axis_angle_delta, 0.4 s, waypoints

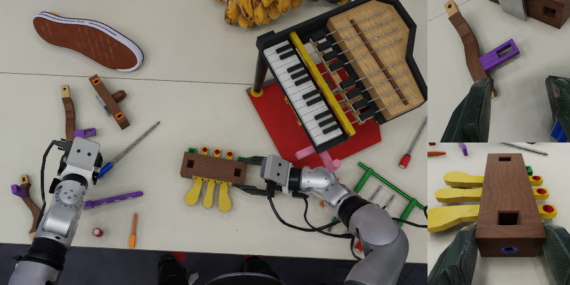R 309 -24 27, 19 93 -33, 98 -20 1, 50. L 359 308 54, 79 2 -61, -23 -92 -33, 44. Camera 87 38 933, 31 0 -95, -2 -100 0

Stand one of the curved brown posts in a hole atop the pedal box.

right position: 0.0 -0.1 -0.2; rotation: -0.87 0.48 0.10 0.5; gripper: 0.6
left position: -0.1 2.7 -0.3; rotation: -0.59 0.32 0.74 19.0; gripper: 4.4
